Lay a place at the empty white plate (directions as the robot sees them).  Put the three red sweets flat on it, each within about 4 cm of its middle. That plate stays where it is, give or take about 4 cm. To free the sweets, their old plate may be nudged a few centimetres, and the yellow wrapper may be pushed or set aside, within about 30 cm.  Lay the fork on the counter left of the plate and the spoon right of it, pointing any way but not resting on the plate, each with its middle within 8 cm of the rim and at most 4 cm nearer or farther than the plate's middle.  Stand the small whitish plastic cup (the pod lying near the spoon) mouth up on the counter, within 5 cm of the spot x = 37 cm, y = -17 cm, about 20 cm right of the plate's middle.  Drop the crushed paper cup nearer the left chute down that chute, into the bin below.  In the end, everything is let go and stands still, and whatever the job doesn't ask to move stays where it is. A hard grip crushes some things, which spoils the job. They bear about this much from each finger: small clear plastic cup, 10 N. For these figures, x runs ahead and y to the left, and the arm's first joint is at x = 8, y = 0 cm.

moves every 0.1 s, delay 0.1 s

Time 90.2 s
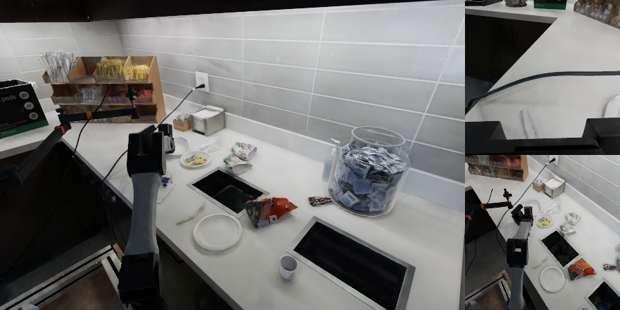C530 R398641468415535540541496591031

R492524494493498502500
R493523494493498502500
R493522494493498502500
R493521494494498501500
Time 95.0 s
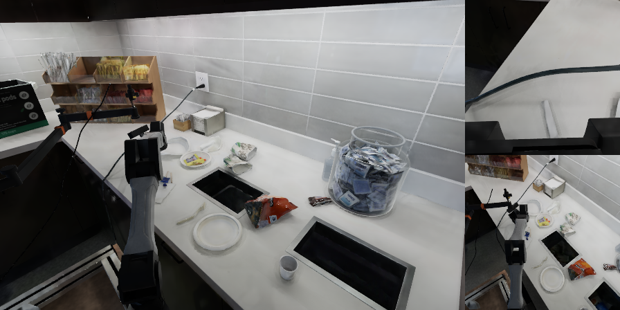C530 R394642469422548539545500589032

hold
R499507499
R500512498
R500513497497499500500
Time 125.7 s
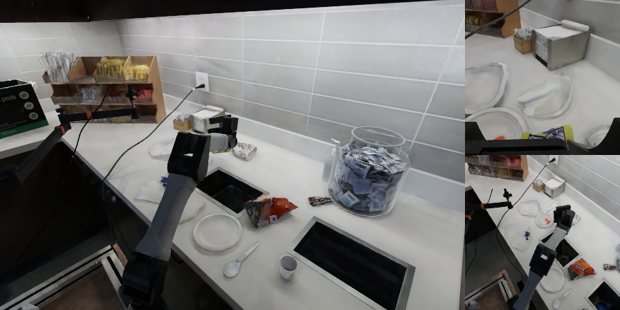C530 R483631486468530590594497534053

R499535505497500503500
R493521506499498501500
R495506507502499500500
R496500506
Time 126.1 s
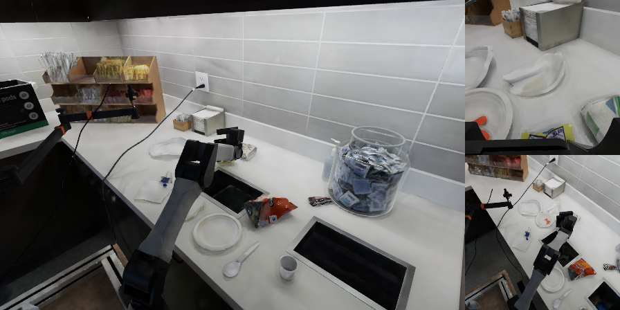C530 R486644485468533589595503532052

R496500505
R496500504501499499521
R496500504500499499521
R496499504500499499515
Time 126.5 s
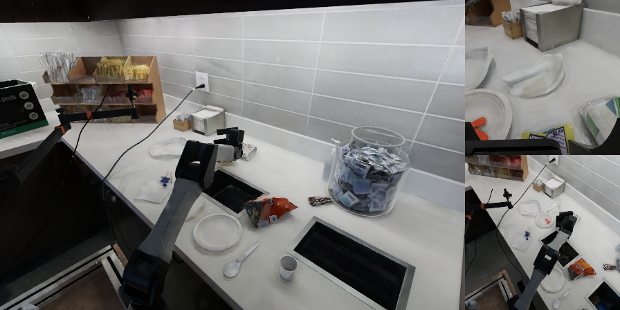C530 R486645485468533589595503532067

R497495504
R497493503
R499494501
R502496500
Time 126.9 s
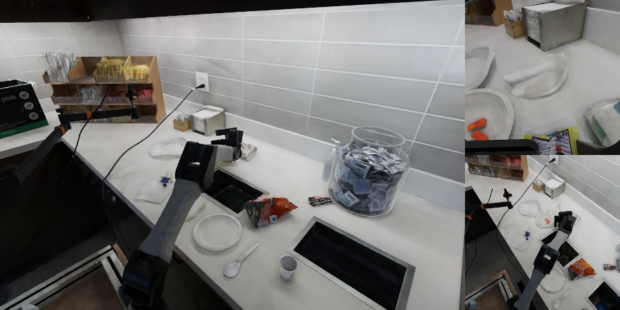C530 R485645486468532589594503533074

R503499499
R503499499
R503498500
R504498500
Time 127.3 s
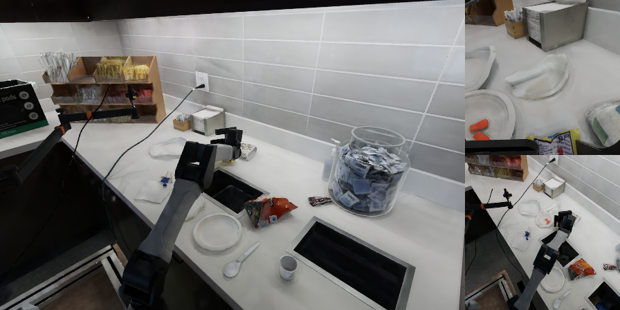C530 R484645486467533589594503534074

R503498500
R502499500
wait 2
R502486501503501499500
R502471502505501498500
R502456502507501497500
R503441503510502496500
R502430502510506496500
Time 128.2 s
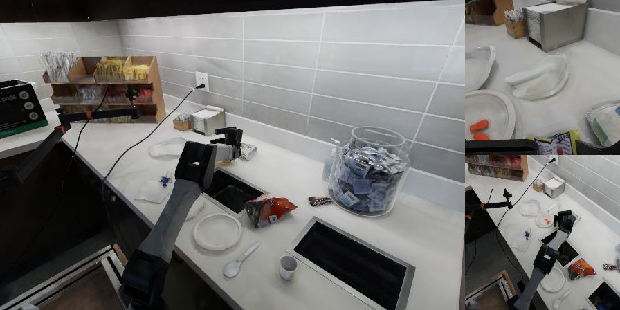C530 R484644487467533589594503534074

R502420500510510495500
R496430494505517496489
R487444489500523499489
R476465482493528501487
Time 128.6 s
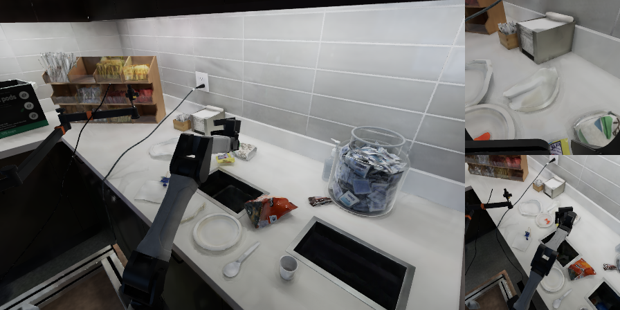C530 R486632485478533592597498524062

R471481479489532503494
R470491473485536503482
R473497466482539504500
R476496463482538503482
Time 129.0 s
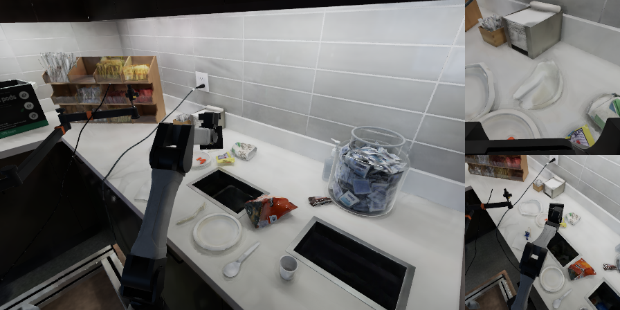C530 R472629480500545589600500500041

R477494462483537503500
R484496469486530502489
R489496478490523501500
R498496489495516500500
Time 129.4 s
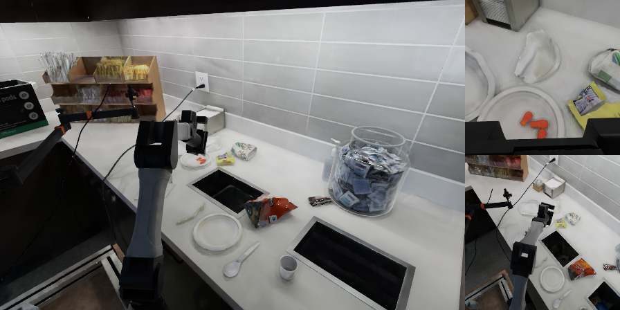C530 R459632471524562575596497471025

R502505494496511501500
R506511494496508501500
R504513495497505501500
R503511495497504501500
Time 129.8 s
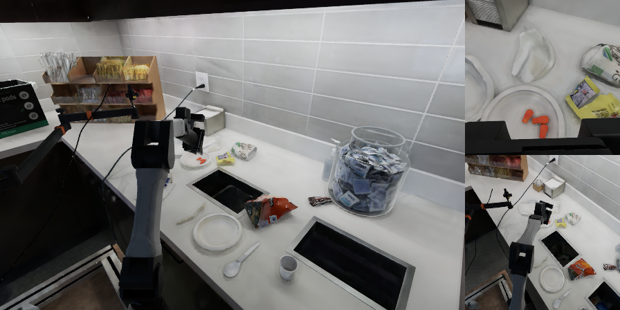C530 R459631470529563572594496466026

R503507497498503501500
R502506497499503501500
R502506498499503501500
R502505499
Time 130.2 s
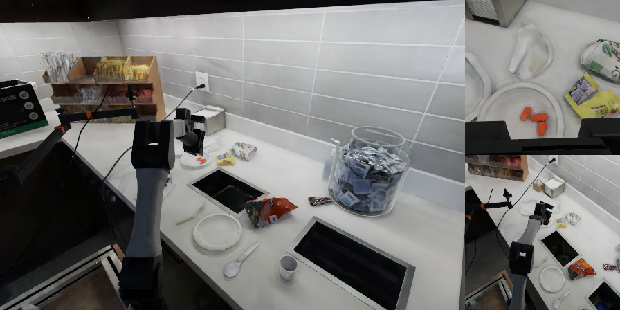C530 R459632470530564571593495465026

R502505499
R501504499
hold
hold
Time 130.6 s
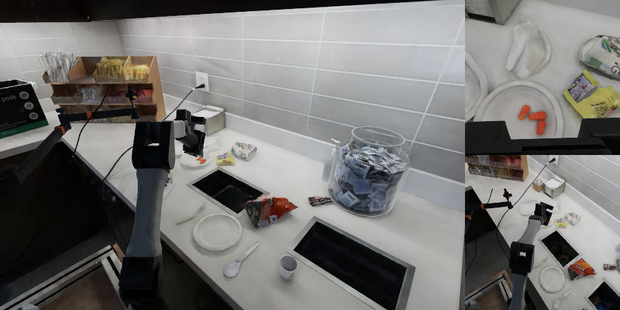C530 R459634470531565570593496463026

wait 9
R500499511505497500500
R500499522509494500500
R501507528511492500500
R502516533511490500500
R500523526508491501500
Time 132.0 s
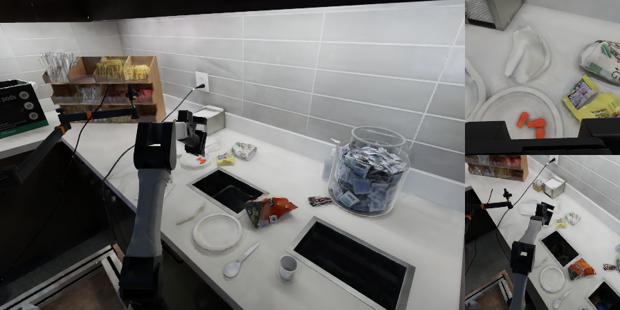C530 R461635473531561573593497464026

R497524518504493501500
R494517512503494501500
R492511510503495500500
R492506509503495500500
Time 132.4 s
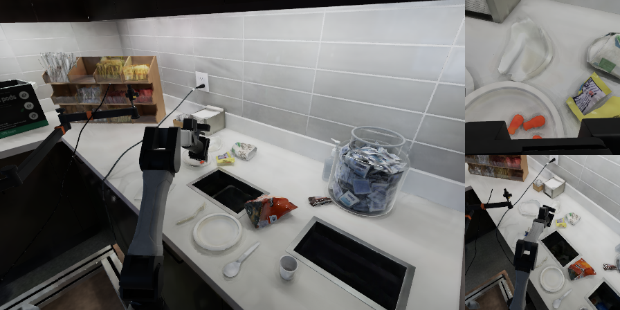C530 R463643476529561574594497466026

R492504509503495501500
R492504507502495501500
R492504507502495501500
R492504507502495501500
R492504507502495501500
R492504507502495501500
R492504507502496501500
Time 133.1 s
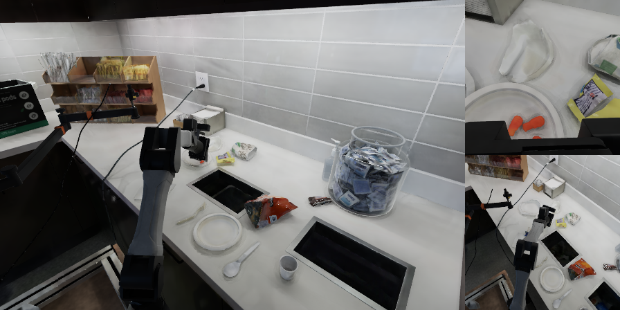C530 R463643476528560575594497467026

R493504506502496501500
R494504503
R496504501
R498504499
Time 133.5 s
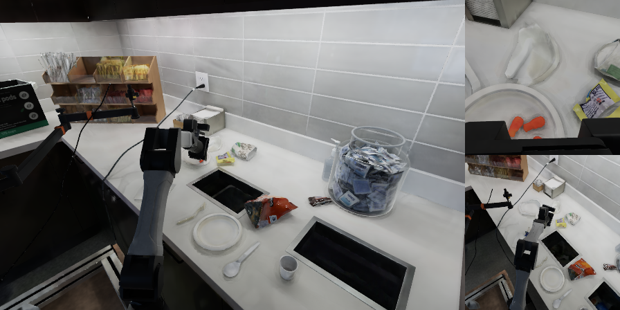C530 R462643478525558577595499469026

R499504498
R500504497
R500504497
R501504497
R501503497
R500504497
R500504497
R500504497
R500504497
R500503498
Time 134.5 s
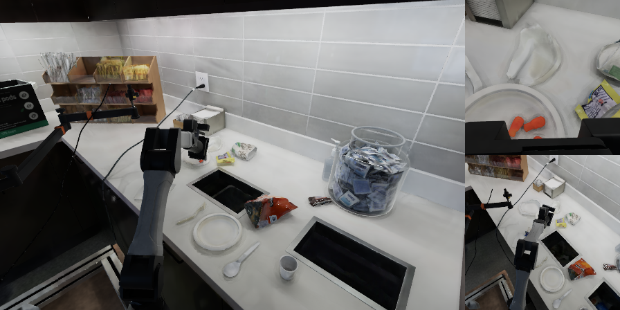C530 R462643479525558578595499470026

R500503497
R500503497
R500503497
R501503497
R501503497498501500473
R500503497498501500473
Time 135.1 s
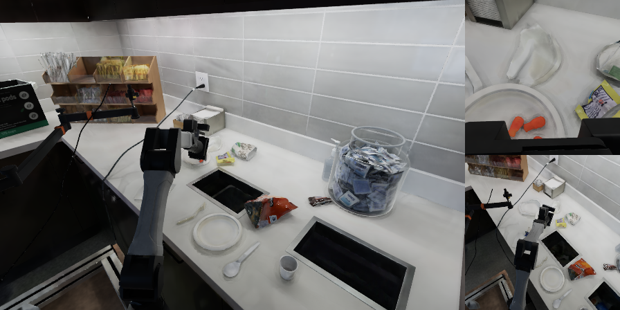C530 R461643479524558578595500470021

R500502498498501500485
R502502497
R502502497
R502502497
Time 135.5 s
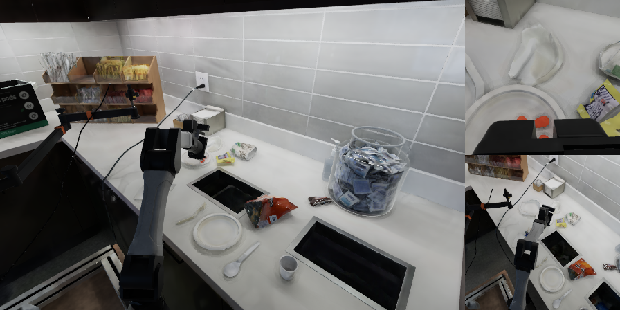C530 R461643479524558578596500471000

R502502498
R502502498
R501502498
R501501498
R502501498
R502501499
hold
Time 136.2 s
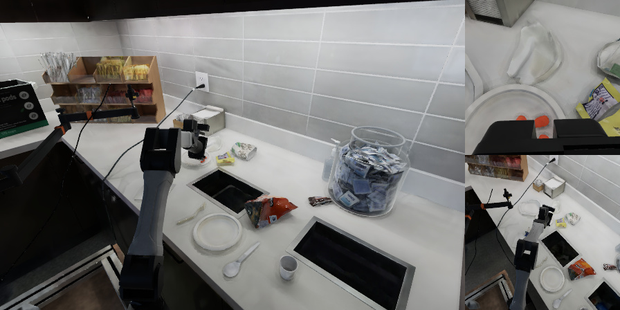C530 R461643478524559577595500470000

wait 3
R500488502503500499500
R500474503506500499500
R501469501505501498514
R502465498505503497507
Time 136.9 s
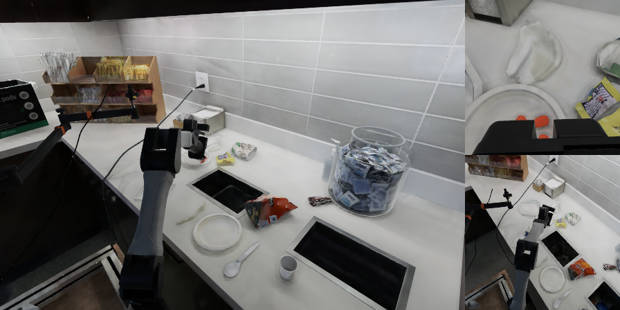C530 R461643478525559577595499470000

R496465495502505496521
R488466492499506495510
R481465493499505495527
R475465498500503496512
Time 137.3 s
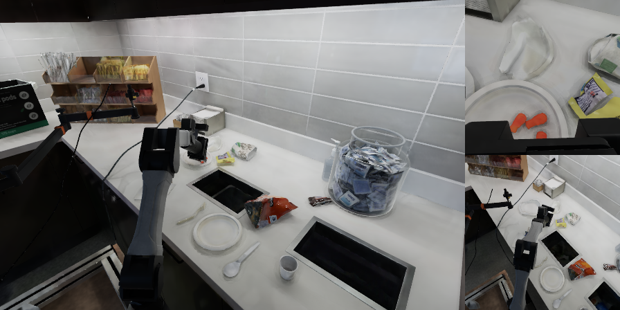C530 R462643475532562571593493465025

R480464506505501498508
R490464510508501499500
R498470512509501500500
R501471513510501501500
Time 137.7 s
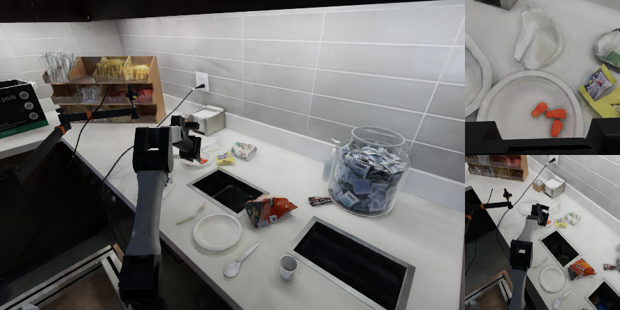C530 R455642472534566567593487465035

R500469516512501501500
R500467518513500501500
R500468518512500501500
R500469518512500501500
